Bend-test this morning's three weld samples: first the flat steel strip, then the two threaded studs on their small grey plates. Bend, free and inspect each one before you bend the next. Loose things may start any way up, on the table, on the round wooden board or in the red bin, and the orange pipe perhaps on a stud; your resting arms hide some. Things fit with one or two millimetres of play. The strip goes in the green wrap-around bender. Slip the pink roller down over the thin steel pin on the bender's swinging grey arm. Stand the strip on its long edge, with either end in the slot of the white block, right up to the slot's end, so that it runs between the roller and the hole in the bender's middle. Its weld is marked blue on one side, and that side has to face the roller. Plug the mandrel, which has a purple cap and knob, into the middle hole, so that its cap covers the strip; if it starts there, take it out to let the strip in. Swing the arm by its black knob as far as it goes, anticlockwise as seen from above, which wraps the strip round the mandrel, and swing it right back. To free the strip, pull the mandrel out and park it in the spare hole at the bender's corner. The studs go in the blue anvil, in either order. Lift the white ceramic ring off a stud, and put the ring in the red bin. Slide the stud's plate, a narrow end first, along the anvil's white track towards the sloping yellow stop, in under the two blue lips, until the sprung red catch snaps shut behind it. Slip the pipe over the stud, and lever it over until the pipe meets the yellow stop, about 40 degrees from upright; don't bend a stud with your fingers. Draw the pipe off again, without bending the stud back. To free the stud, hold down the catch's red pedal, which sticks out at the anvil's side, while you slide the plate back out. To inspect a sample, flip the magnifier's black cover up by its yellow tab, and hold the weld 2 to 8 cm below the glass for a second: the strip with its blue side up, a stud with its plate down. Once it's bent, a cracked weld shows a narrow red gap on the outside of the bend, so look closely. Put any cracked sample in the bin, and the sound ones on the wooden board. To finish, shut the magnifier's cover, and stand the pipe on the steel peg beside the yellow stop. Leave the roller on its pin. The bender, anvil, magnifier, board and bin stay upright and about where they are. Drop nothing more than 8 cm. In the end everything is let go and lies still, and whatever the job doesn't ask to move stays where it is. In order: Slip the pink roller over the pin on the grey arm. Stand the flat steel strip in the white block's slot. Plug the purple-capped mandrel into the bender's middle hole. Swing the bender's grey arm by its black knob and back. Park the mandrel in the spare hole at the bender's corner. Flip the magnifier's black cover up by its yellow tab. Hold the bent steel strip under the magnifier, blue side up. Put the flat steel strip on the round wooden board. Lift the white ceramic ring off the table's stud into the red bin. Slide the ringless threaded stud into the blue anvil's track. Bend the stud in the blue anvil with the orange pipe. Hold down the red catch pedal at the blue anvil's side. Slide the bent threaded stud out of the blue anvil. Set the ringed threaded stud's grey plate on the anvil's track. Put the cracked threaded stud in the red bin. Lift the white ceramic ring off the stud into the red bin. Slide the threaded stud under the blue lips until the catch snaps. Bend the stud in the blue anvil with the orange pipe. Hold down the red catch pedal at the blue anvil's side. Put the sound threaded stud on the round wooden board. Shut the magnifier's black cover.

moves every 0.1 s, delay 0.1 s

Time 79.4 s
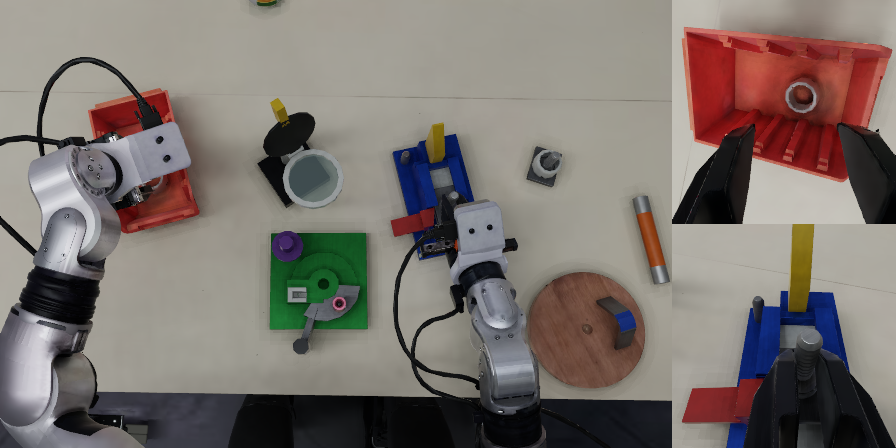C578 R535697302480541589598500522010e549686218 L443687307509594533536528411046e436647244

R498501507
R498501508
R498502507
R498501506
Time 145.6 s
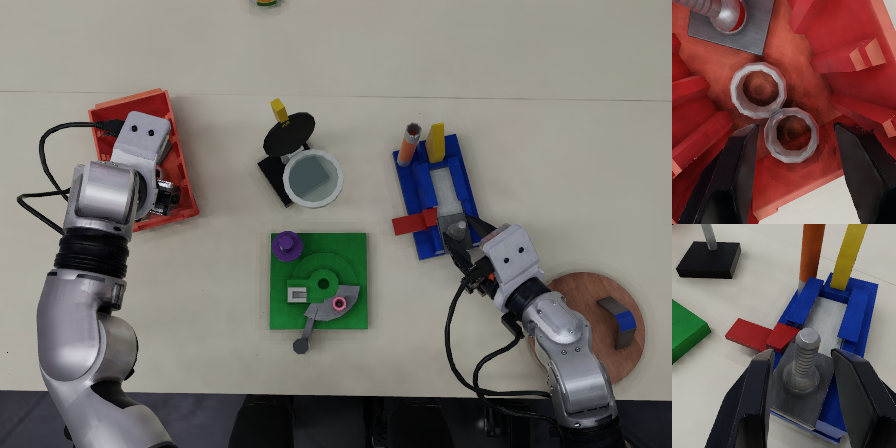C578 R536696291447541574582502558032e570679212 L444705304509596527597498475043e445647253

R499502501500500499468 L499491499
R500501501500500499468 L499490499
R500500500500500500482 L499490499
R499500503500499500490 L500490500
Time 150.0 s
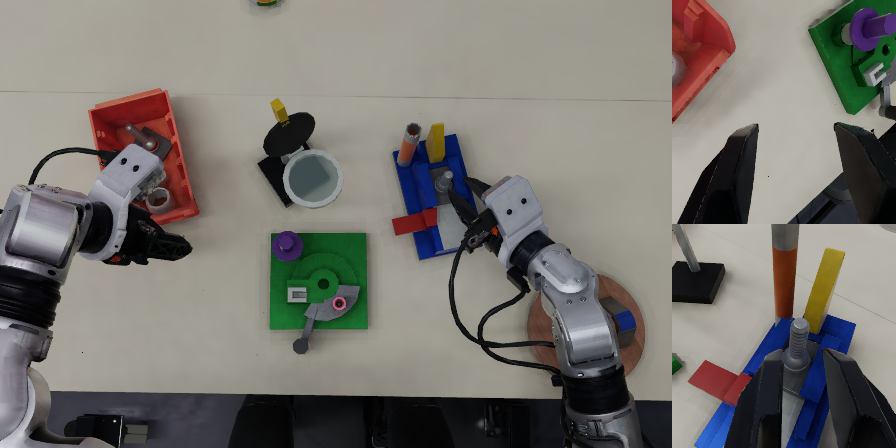C578 R537690302445542572580501560021e570677225 L458687282556583502571453448043e433634241

R486484505508508499500 L539507482507515472500
R479480507513511497500 L542502486511514470500
R473478509518514496519 L544497487515512471500
R473480511520516496519 L545495488518511472500
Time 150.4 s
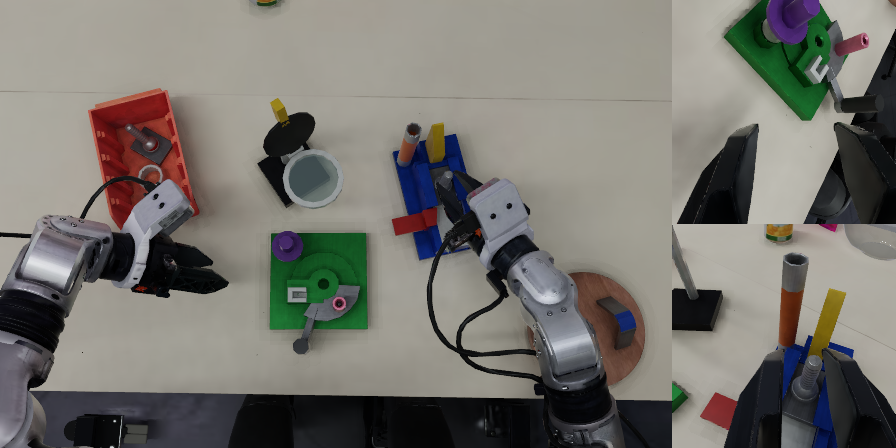C578 R530685304455533583586493550030e564680224 L471691274580560495543438435043e431639237

R477487511520519501510 L546490486522509473500
R481494510519520505500 L544487486524506474500
R488502508516520509500 L544482488527504477500
R493504507515518511500 L543479491529501480500
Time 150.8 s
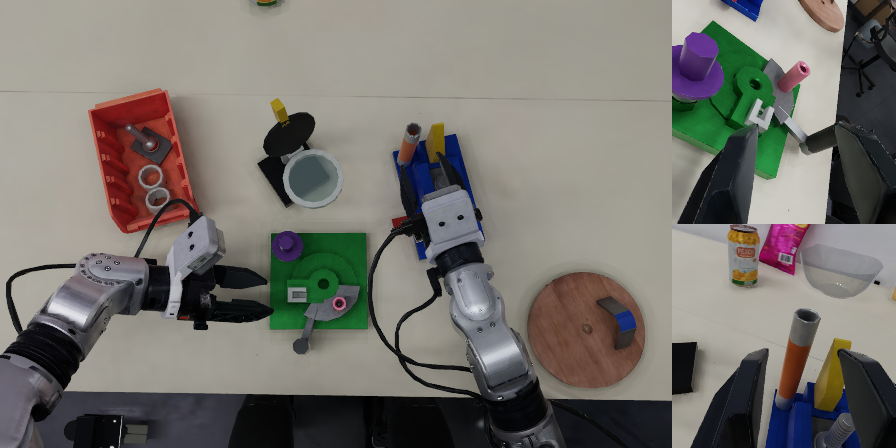C578 R524682309476512596596489525039e553684222 L486689268594534499519447418043e429644232

R497505504512514510500 L541476498531496486500
R498505501510511509500 L539475503532493491500
R498504499506506507500 L532475512528488498500
R497503499504504505500 L525477519525485502500e500506497
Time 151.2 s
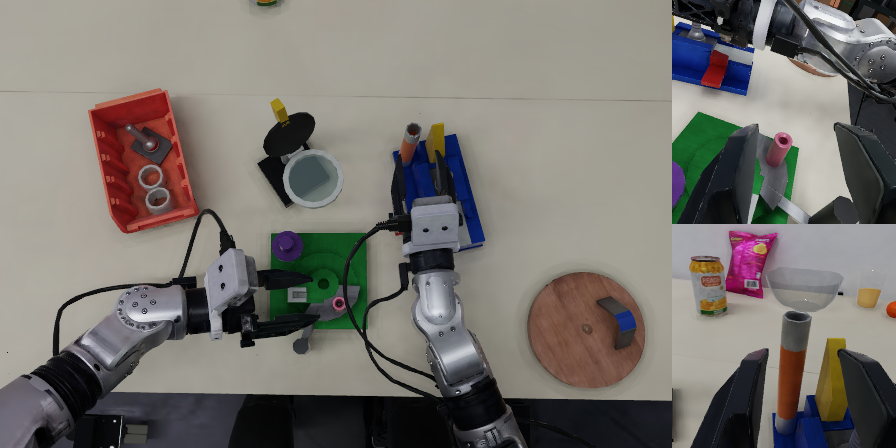C578 R524684310492499600600498508039e546685221 L499682269596520517522477405043e428647230

R496500498503501503500 L517483520518486505500e500505499
R496499498 L512487519514487506500
R495497498 L508491514509491505500
R495498498 L506494508506495503500
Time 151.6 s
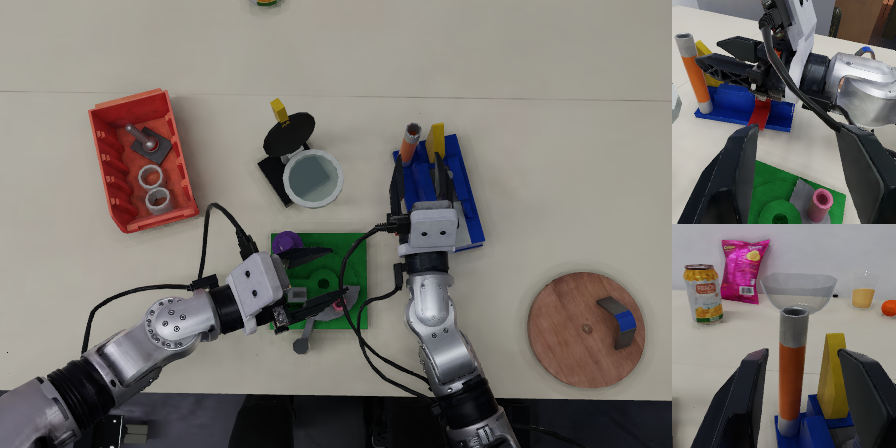C578 R524685311493496600600501507039e545685220 L503677277590521537538496408043e428648230

R495499498 L504497503503498501500
R496499498 L503498500
R497498499 L503498498
R498499499 L503498498
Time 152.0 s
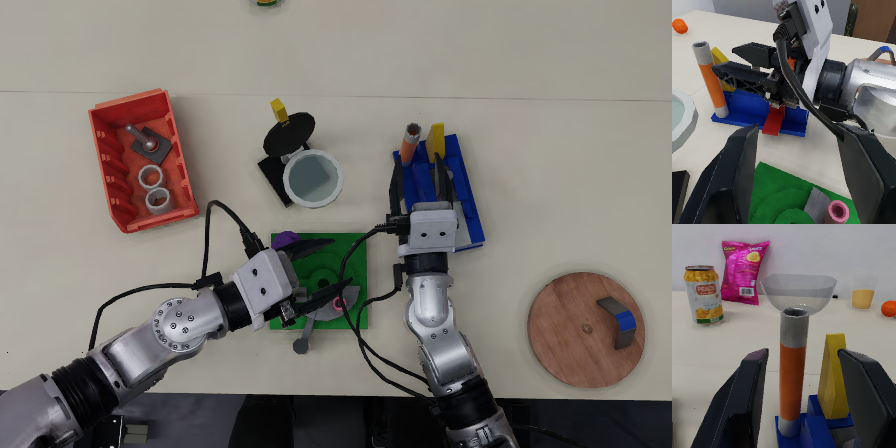C578 R524685310493496600600501507039e544686220 L504677278589522540541499409043e429648230

L503498498
L503498498
L502499498
hold
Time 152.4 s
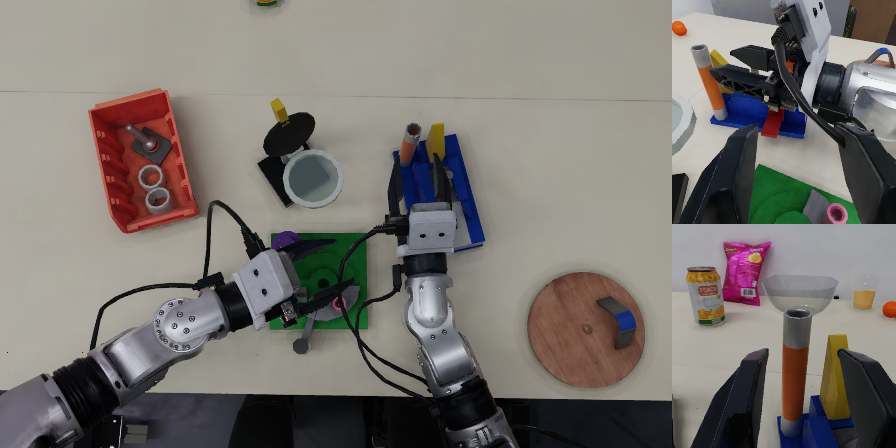C578 R524684310493496600600501507039e544686220 L504677278590521539540499408043e429648230

hold
hold
R498502509
R497504518499500501500
R498505521
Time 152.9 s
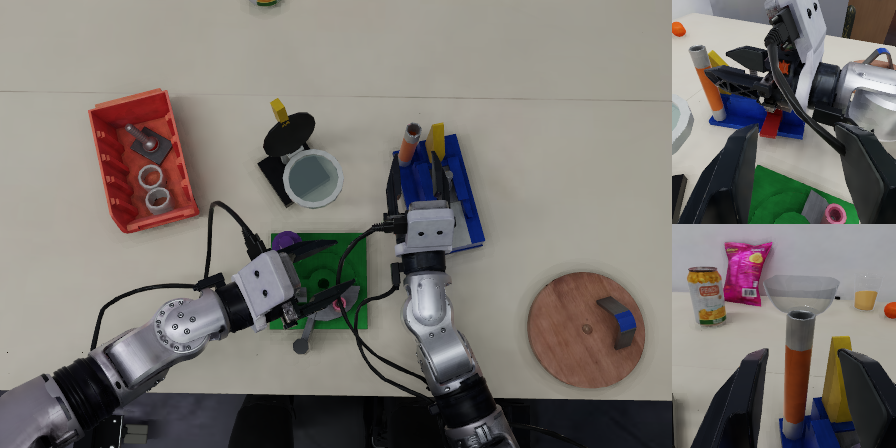C578 R522684313492495600600500508039e544685222 L504677277590521539540499408043e429648230

R501507519
R502506513
R501504509
R502501505500500501469
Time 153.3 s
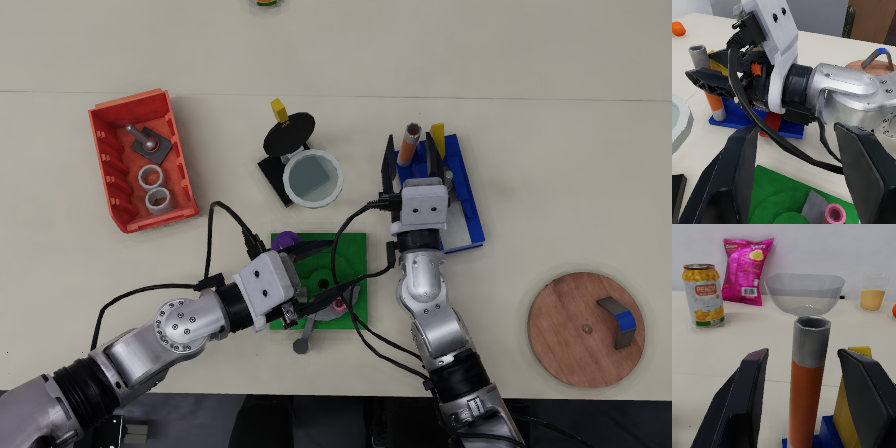C578 R522687318492497600600501508039e543684227 L504677277590521539540499408043e429648230

R501499503501500501469
R501498502501500501482
R501498502501500500490
R501498502500500500490
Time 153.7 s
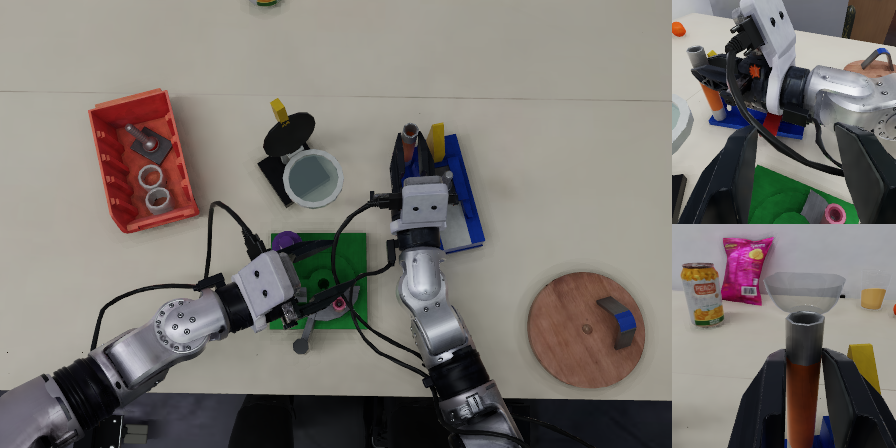C578 R522687318492496600600501508019e543683228 L504677277590521539540499408043e429648230

R501498502500500500490
R501484502
R501469501
R501458501
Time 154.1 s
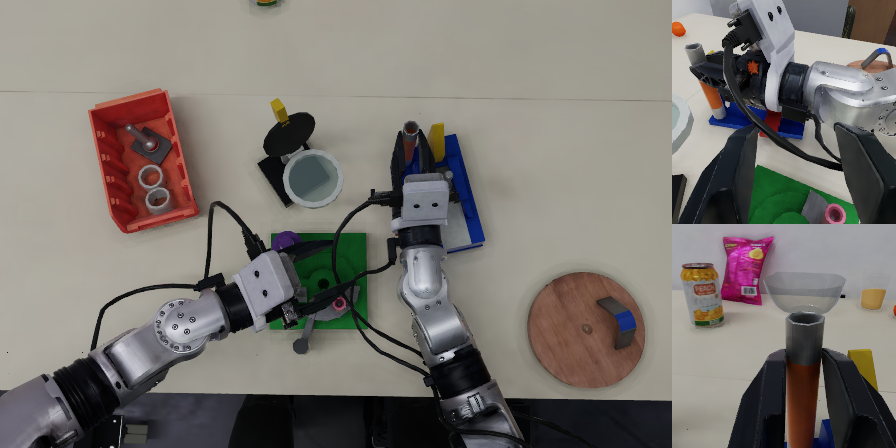C578 R522683318492497600600501508019e543683228 L504677277590521539540499408043e429648230

R501457500
R502461493500495504490
R504464486499489507490
R506469482500483506490
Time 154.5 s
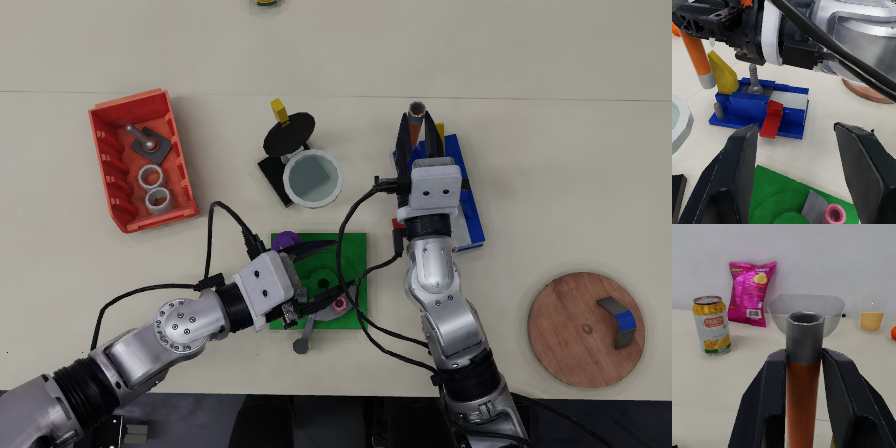C578 R523668317487495599599505513019e546683229 L504677277590521539540499408043e429648230

R507474481500480502490
R512484481501481498490
R516490481500482496490
R521500485500486497490
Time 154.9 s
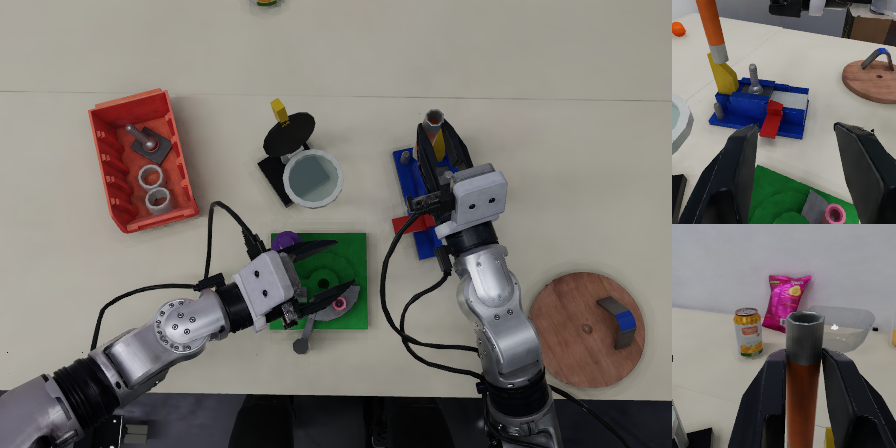C578 R526662310464496593593503536019e554683227 L504677277590521539540499408043e429648230

R523506489500490499490
R520507494500495500490
R516505498501498500490
R510502500
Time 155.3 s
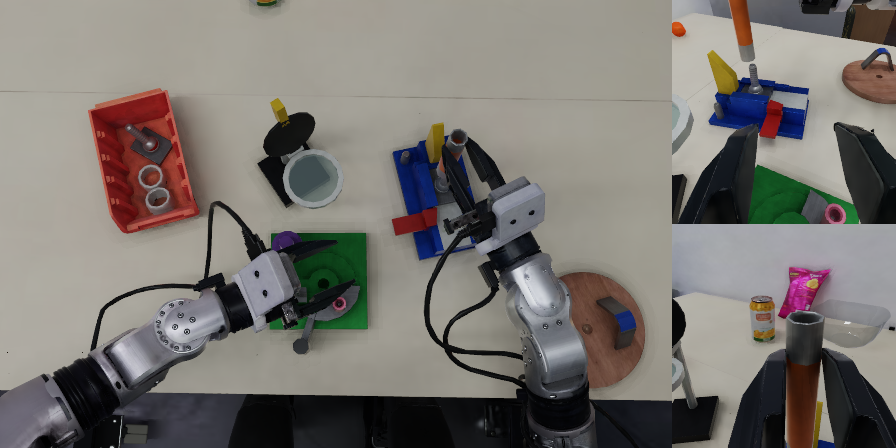C578 R531664307454497589589501546019e561682224 L504677277590521539540499408043e429648230

R508502500
R506500500
R506500500
R505500500
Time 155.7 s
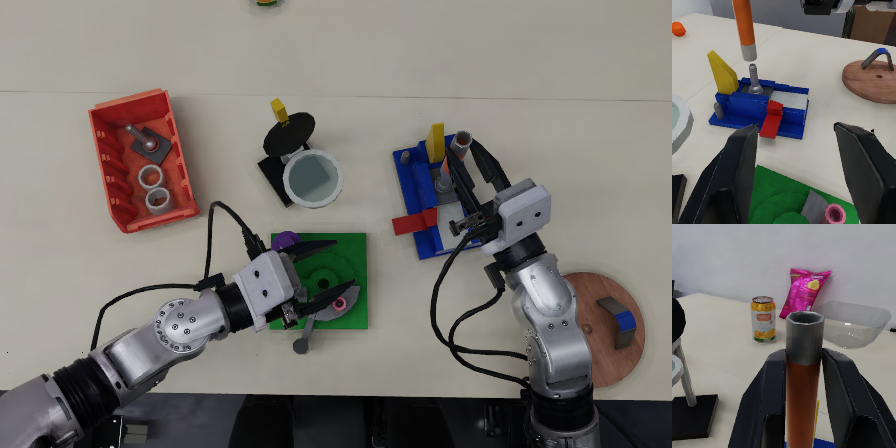C578 R532664307454496589589501546019e562682223 L504677277590521539540499408043e429648230

R505501500
R504500500
R502500501
hold
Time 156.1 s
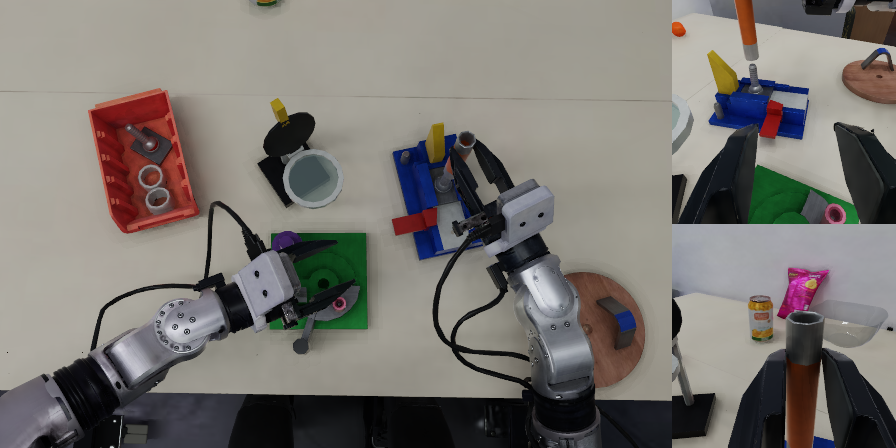C578 R533664307455496589589501545019e562682223 L504677277590521539540499408043e429648230

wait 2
R500502500500500501490
R501505500
R501506500500500502490
R500507500500500502490
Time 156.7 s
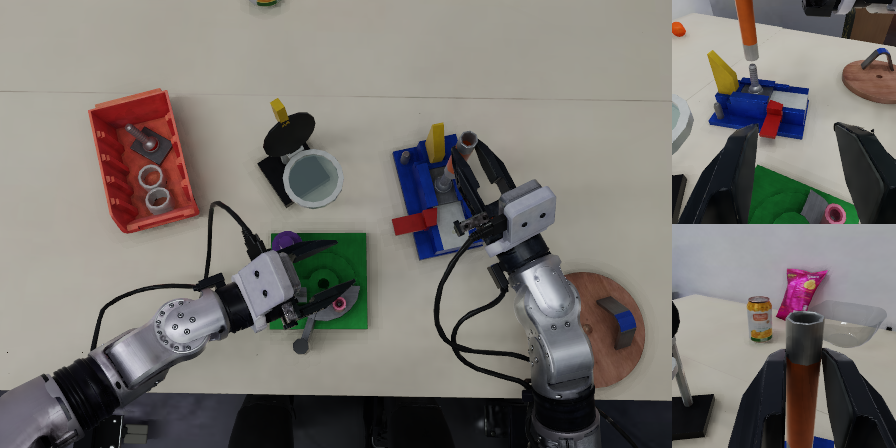C578 R534665307455496589589503545019e562682222 L504677277590521539540499408043e429648230

R499508500
R499508500
R499509500
R498509499
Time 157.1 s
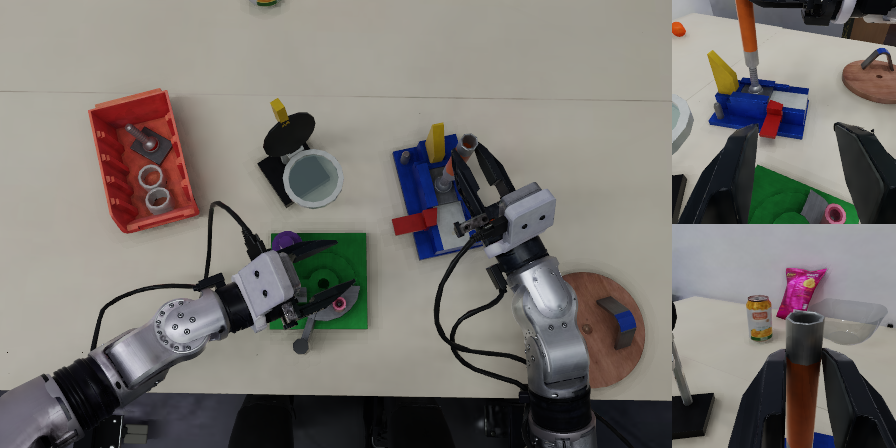C578 R534667307455494589589504545019e561682221 L504677277590521539540499408043e429648230

R498510499
R499511500
R499508500
R499508500
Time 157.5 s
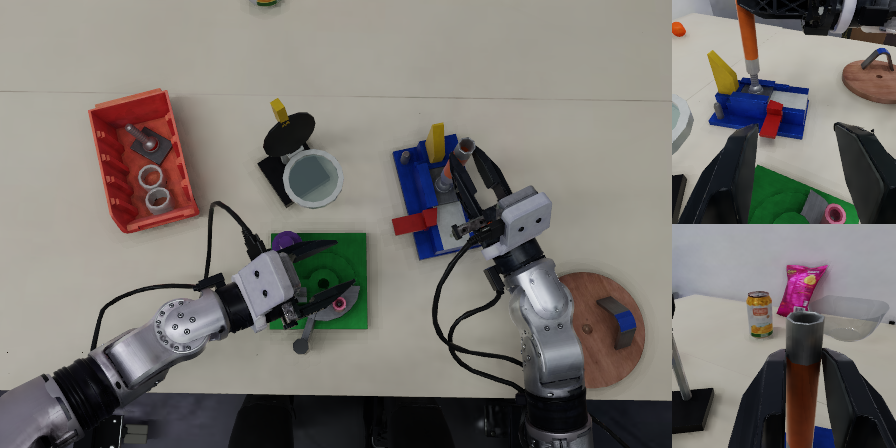C578 R534670307455495589589504545019e560683220 L504677277590521539540499408043e429648230

R499509499
R498508500
R498508500
R498508500
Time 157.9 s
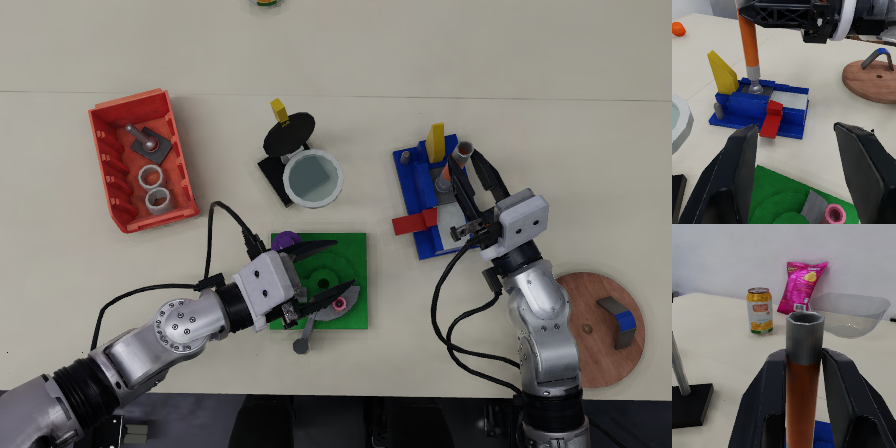C578 R534672307455495589589504545019e560683219 L504677277590521539540499408043e429648230

R498507499
R499508499
R498509499
R498508499
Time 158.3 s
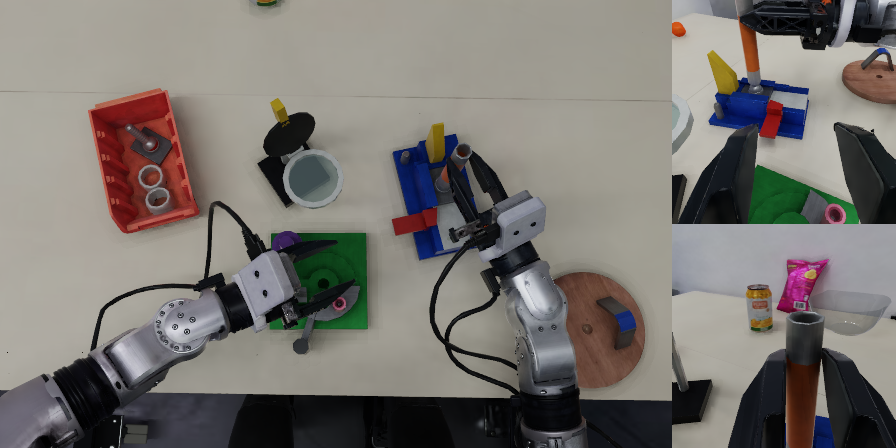C578 R534675307455494589589504545019e559683219 L504677277590521539540499408043e429648230

R498505499
R498502499
R498502500
R498502499
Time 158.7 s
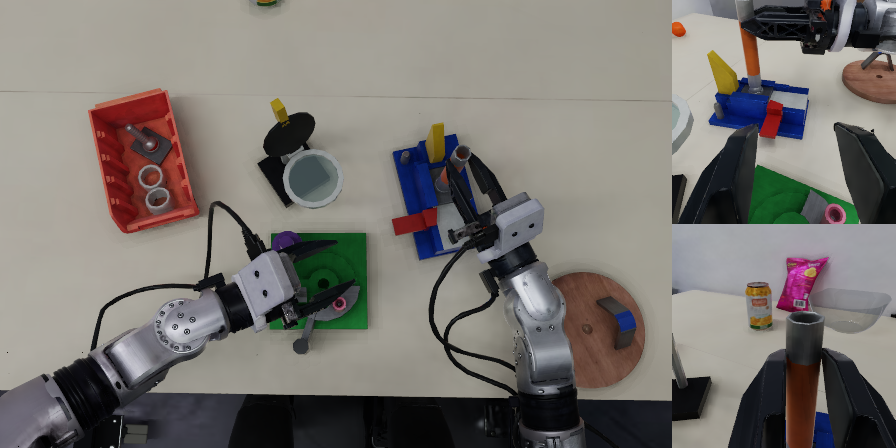C578 R534676307455495589589504545019e559683219 L504677277590521539540499408043e429648230

R498501499
hold
hold
hold
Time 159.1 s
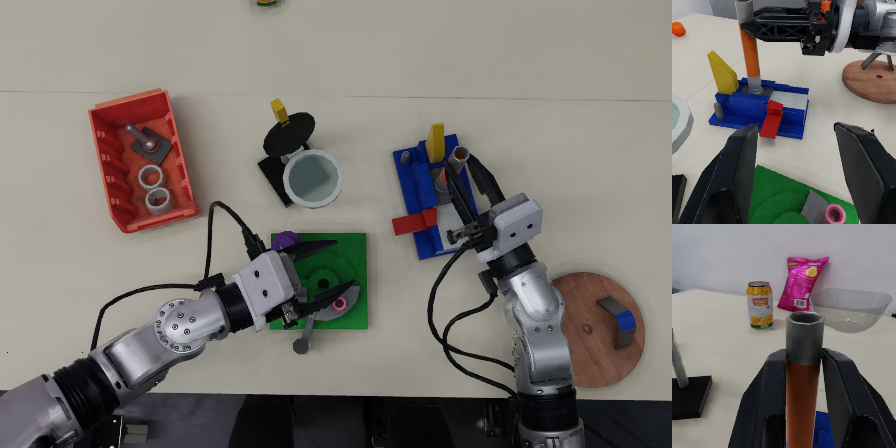C578 R533676307455495589589504545019e559683219 L504677277590521539540499408043e429648230

hold
R499501503496499500490
R499501506493499499490
R499501508491500498490
R499501507492500499490
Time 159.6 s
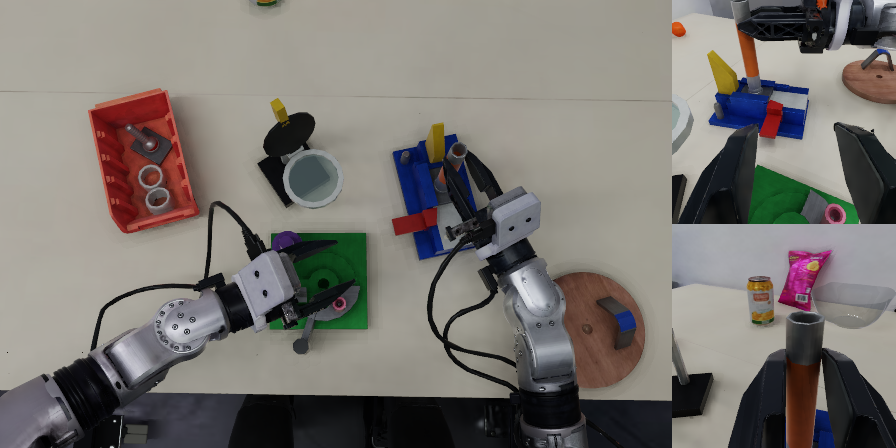C578 R533676308454500589589505546019e560683221 L504677277590521539540499408043e429648230

R499502507491500499490
R499502508491500499490
R499502509490500498490
R499502507491500499490
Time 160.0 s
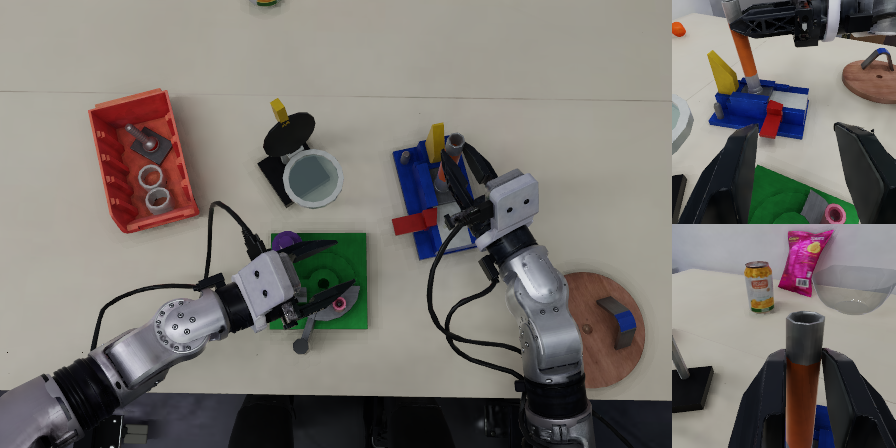C578 R532676310454510588589507545019e561681225 L504677277590521539540499408043e429648230

R499503507491500499490
R499503508491501498490
R499503509490500498490
R499503507492500499490
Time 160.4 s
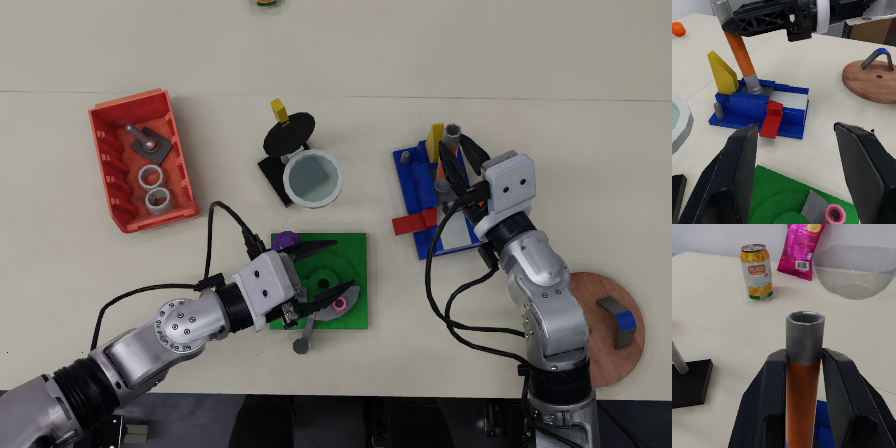C578 R532677313455520587589510544019e561679230 L504677277590521539540499408043e429648230

R500503507492500499490
R500504508491501499490
R499505509490501498490
R499504507491501499490
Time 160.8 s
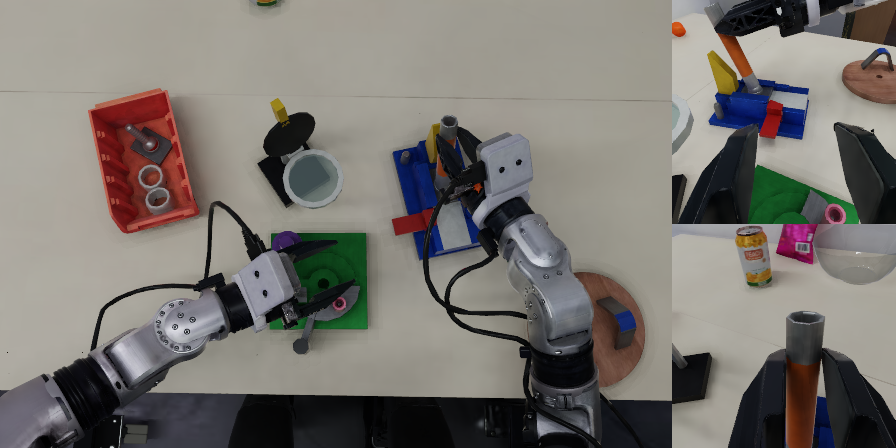C578 R531678315456530585590512543019e561677235 L504677277590521539540499408043e429648230

R499504507491500499490
R500505507491500499490
R499505508490500499490
R500504506492500499490
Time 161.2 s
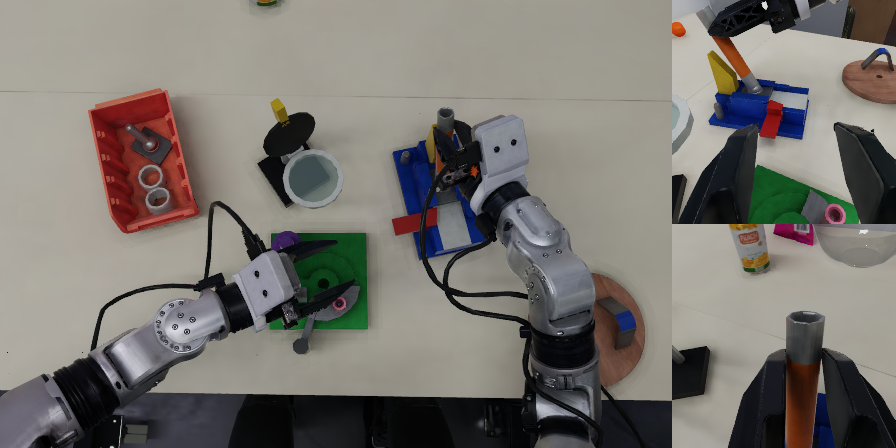C578 R531679317456539581590514542019e560674240 L504677277590521539540499408043e429648230

R500505506491501499490
R500505507491501498490
R499506507490501498490
R499505506491500499490
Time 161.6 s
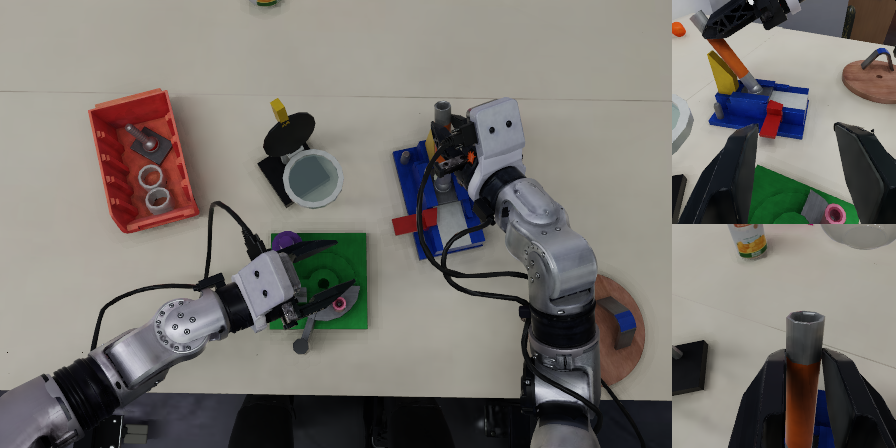C578 R530680319457548577590516540019e559670245 L504677277590521539540499408043e429648230

R499505505492500499490
R499505505492500499490
R500505505493500499490
R500505504494500499490
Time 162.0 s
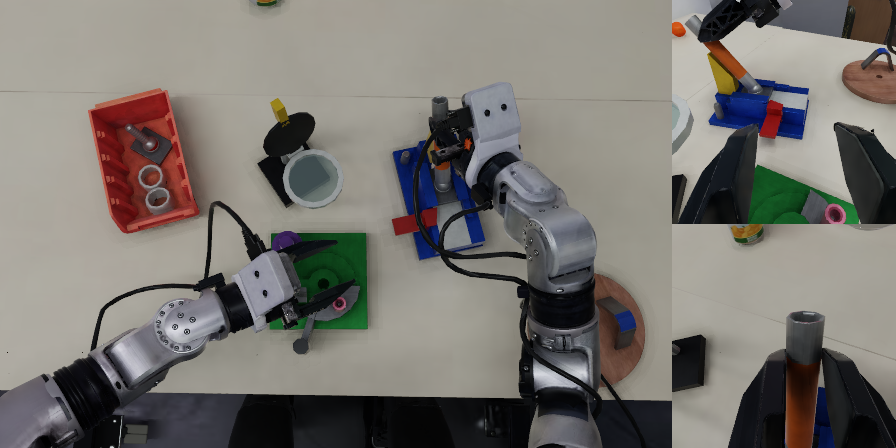C578 R530682321458555572590518539019e558667249 L504677277590521539540499408043e429648230

R500504504495500499490
R500504503495501499490
R500503502496501499490
R500500500500500500490
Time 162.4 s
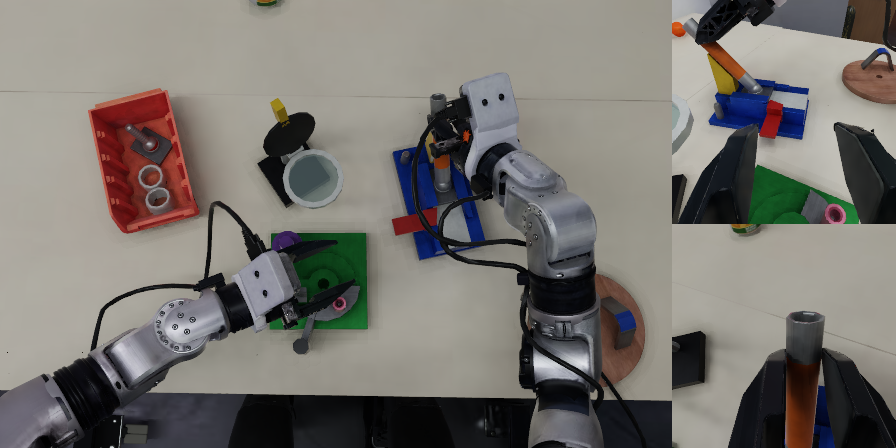C578 R530682322458558570590520538019e557665251 L504677277590521539540499408043e429648230

R500500500500500500490
hold
hold
hold
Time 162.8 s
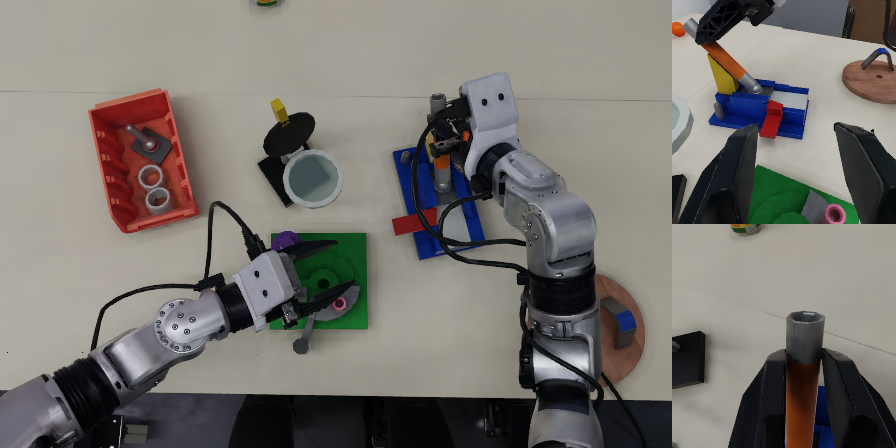C578 R530682322458558570590519538019e557665250 L504677277590521539540499408043e429648230

R501499499501501500490
R503497497503502500490
R502492501503502500490
R501489505
R499483512
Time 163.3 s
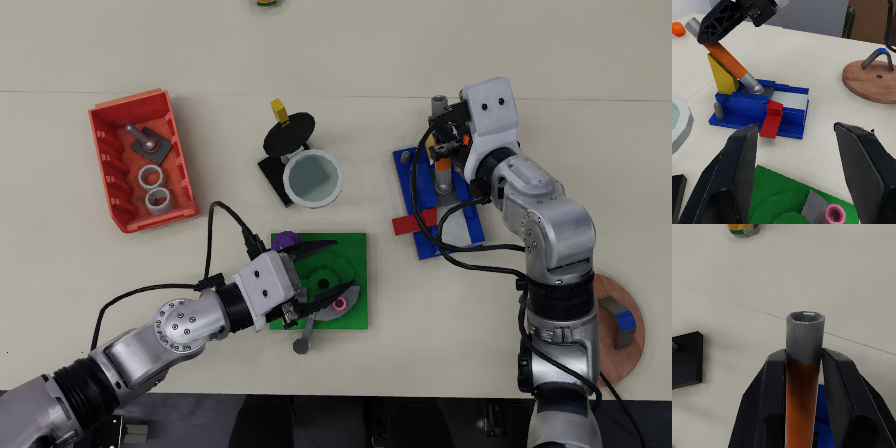C578 R530682321460558571591518537019e557664251 L504677277590521539540499408043e429648230

R498476516
R498476517
R499479515
R500486511
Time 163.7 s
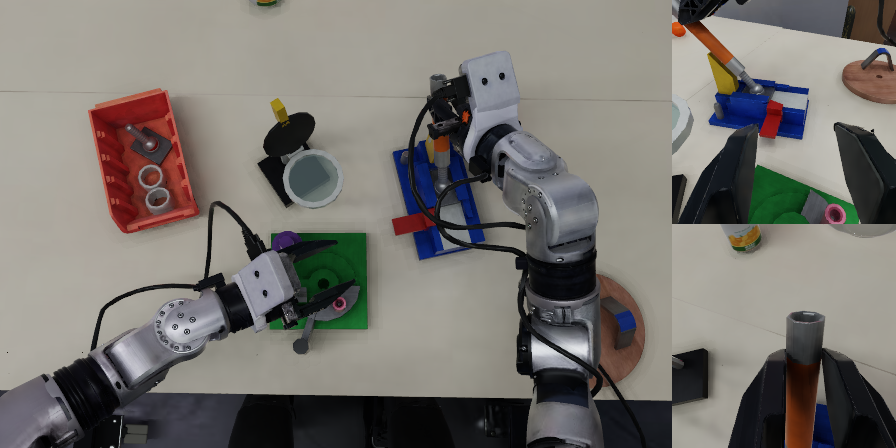C578 R529675326459557571591518537019e555659254 L504677277590521539540499408043e429648230

R501491506
R502494504
R501492503
R501492503
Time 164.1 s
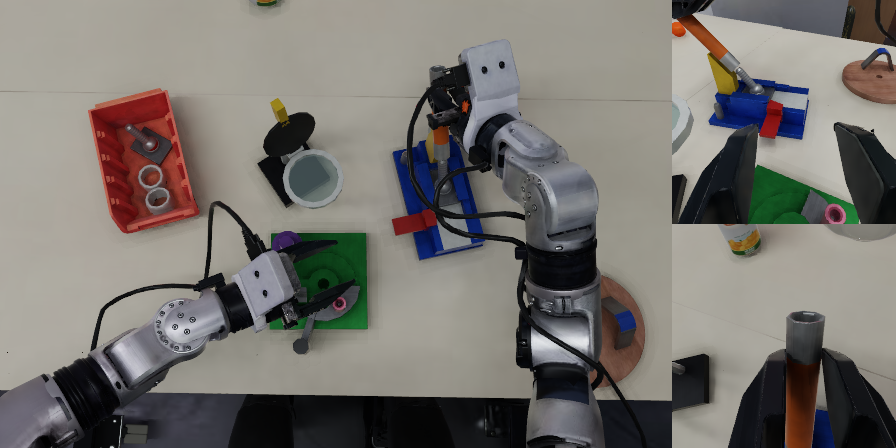C578 R529675327460558571591518537019e555657256 L504677277590521539540499408043e429648230

R501492503
R500493503
R500494502
R500497501
hold
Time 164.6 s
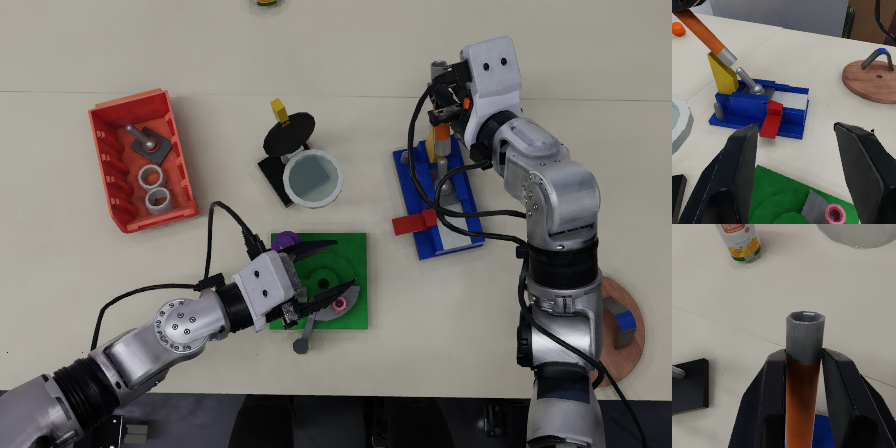C578 R529673328460557572591518537019e555658255 L504677277590521539540499408043e429648230

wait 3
R490493491505498509490
R480486482511497519490
R479490480519497521490
R485494484526498518490
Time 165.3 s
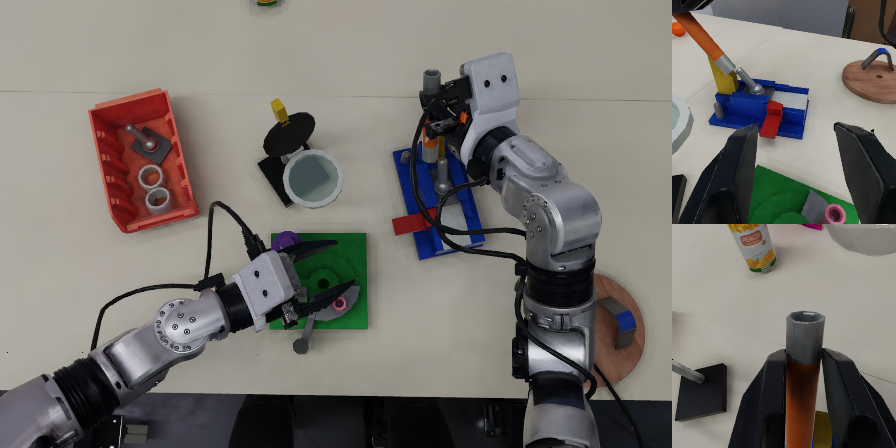C578 R524673323451542576587528541019e555666249 L504677277590521539540499408043e429648230

R492499490529500510490
R493500493531501504490
R493501494529502499490
R494504493527502497490
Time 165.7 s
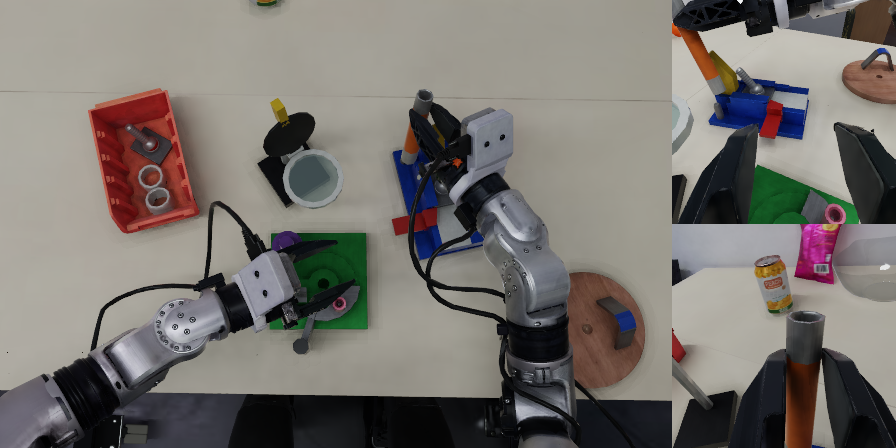C578 R523675320450511586586520547019e554678237 L504677277590521539540499408043e429648230

R495506492521500496490
R496508491516498496490
R496508492510497497490
R496509492506497498490
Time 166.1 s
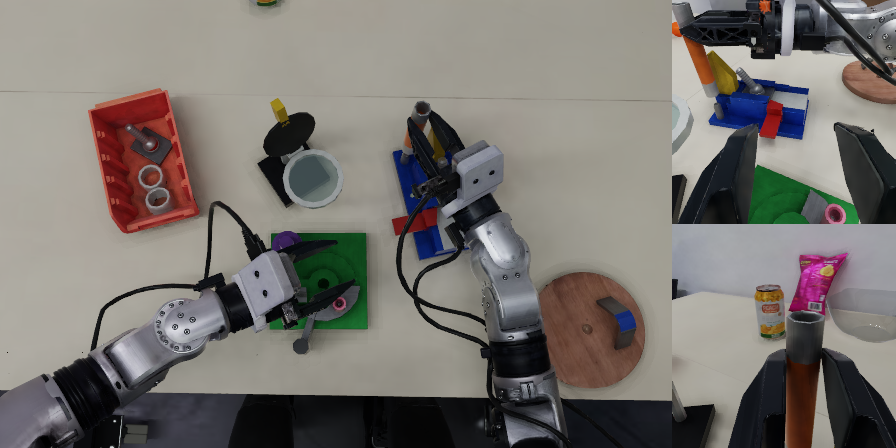C578 R523676319451494587587505550019e553681232 L504677277590521539540499408043e429648230

R496507494502498499490
R496506496
R496505497
R497505497
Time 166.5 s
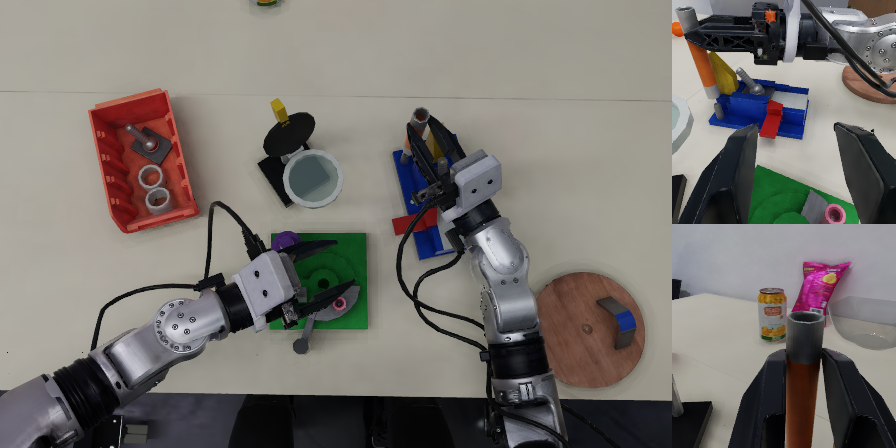C578 R523677318450492586586503551019e553681231 L504677277590521539540499408043e429648230

R497505497
R497505497
R497503498
R498502499
hold
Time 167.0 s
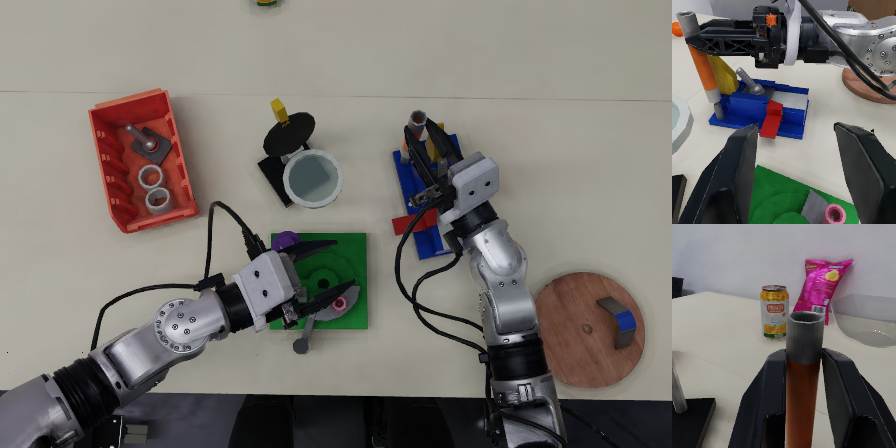C578 R522678317449493586586503551019e553682231 L504677277590521539540499408043e429648230

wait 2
R500503500
R501506500501500499490
R501506500
R500506499
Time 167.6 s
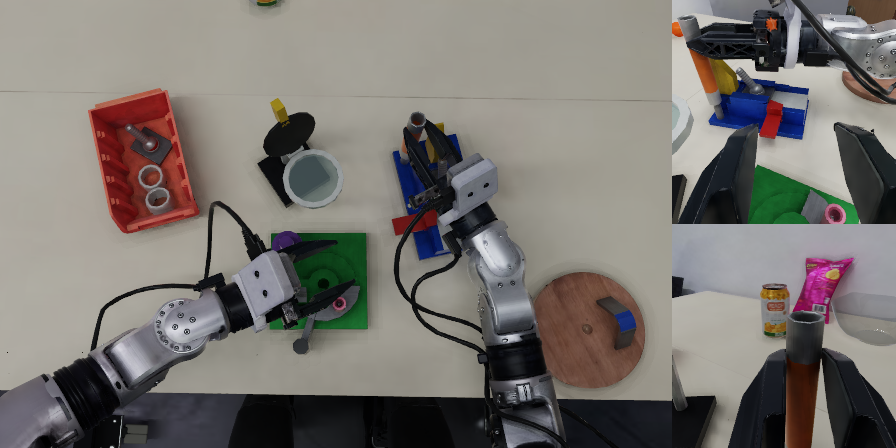C578 R522679317449493586586503551019e553682231 L504677277590521539540499408043e429648230

R500505499
R500507500
R500507500
R500508500
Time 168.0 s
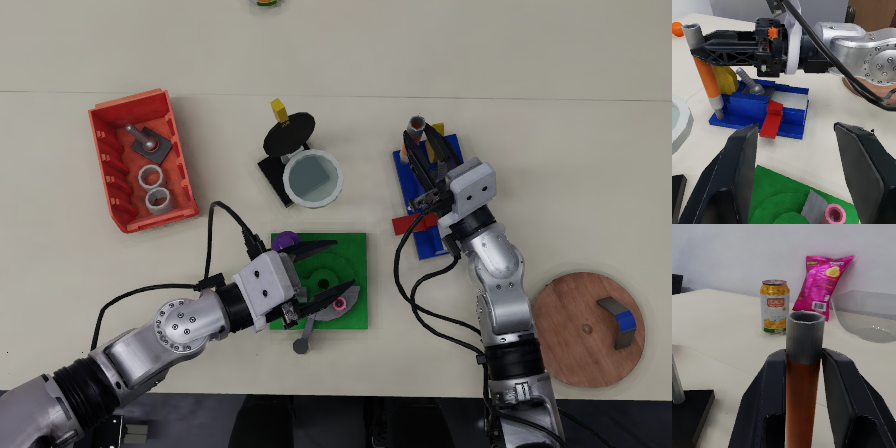C578 R522681317449493586586502551019e552682231 L504677277590521539540499408043e429648230

R499508500
R499506501
R499505501
R499505501
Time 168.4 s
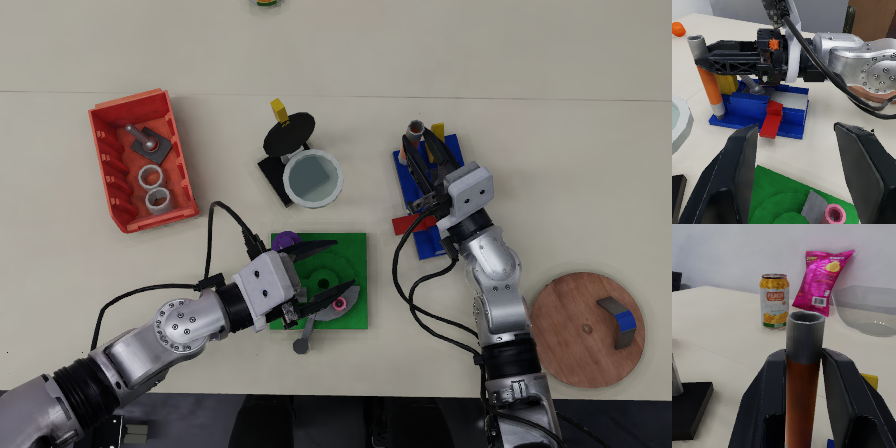C578 R522684317449493586586503551019e552682231 L504677277590521539540499408043e429648230

R499504501
R500504501
R500505501
R500504501
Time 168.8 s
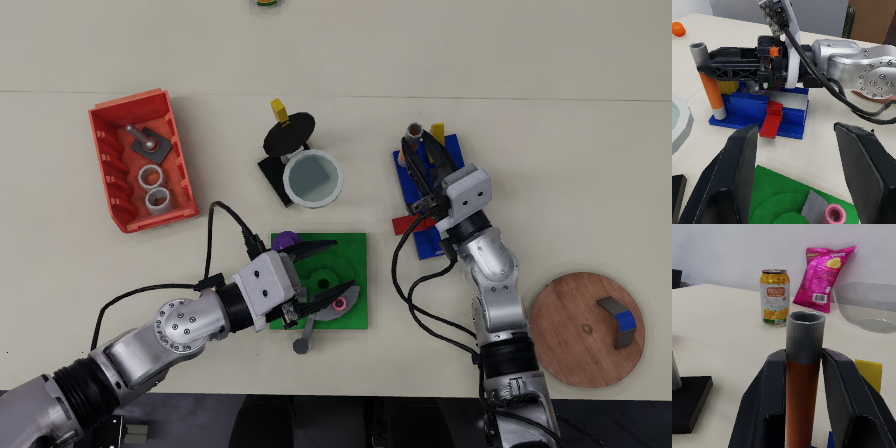C578 R522686317449493586586502551019e551682231 L504677277590521539540499408043e429648230

R500501501
hold
hold
hold
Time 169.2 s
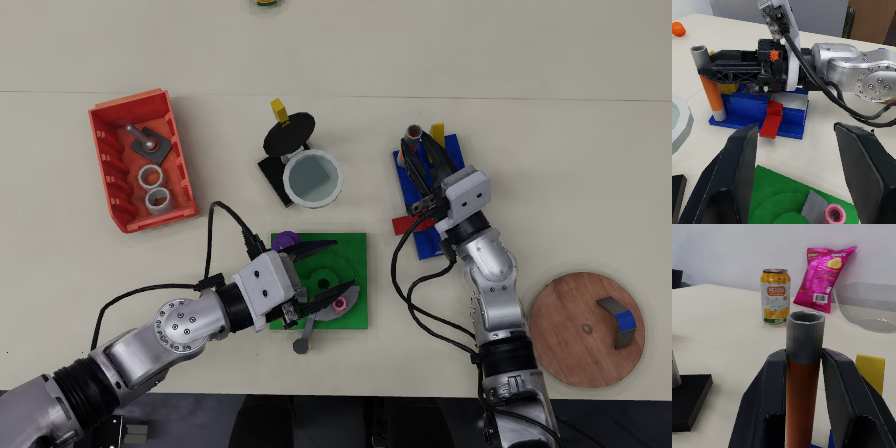C578 R522687317449492586586502552019e551682231 L504677277590521539540499408043e429648231

R500500501500500500514 L510502498503502510460
R500500501499500500511 L521504496507504520460
R504496493500500500507 L527509495509508527471
R509492485 L524517496508509529491
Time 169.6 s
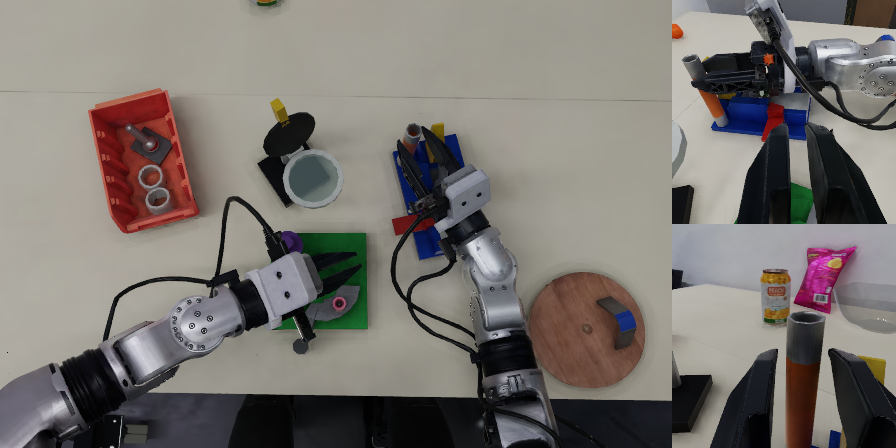C578 R522687317449493585586502552029e552682230 L511676277587533537534513407000e431647236

R512487480 L519521501507509529500
R511484480 L516523504507509529500
R523492484493491501493 L514524507506509529500
R535501486485483501493 L511524511507509530500
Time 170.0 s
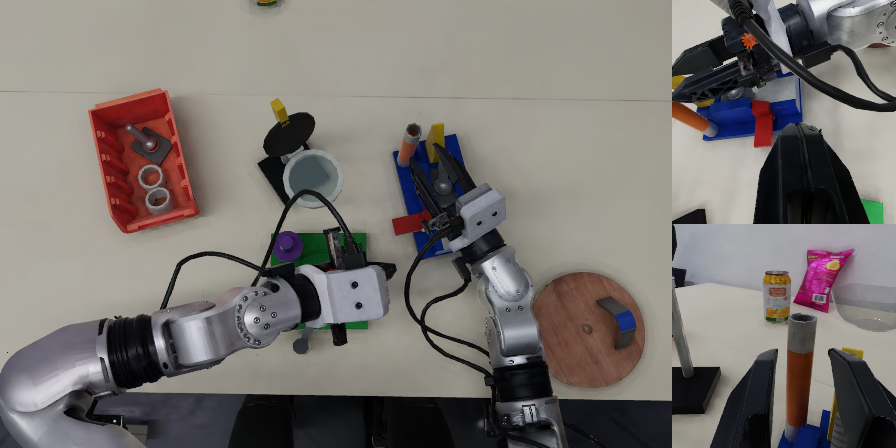C578 R527683309446495584584502554026e558682225 L520682276578556529514530406000e441647248

R537505492477480504500 L508526516507509530500
R530503496475480507500 L505528521507508530500
R521506499474483508500 L501532529508507527500
R516512500474485508500 L498534535508507525500
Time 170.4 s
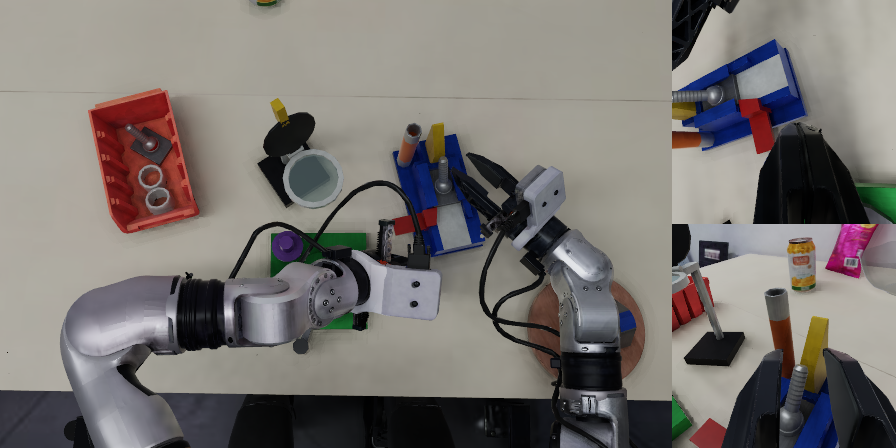C578 R538685308426514566568521571022e568676230 L525691280560576525488538408000e454644258

R506517497477489507500 L495531536508506520500
R500521494480491505500 L496525533508506515500
R498519493486495503500 L496517526507504510500
R499513496491497501500 L497510520506503506500
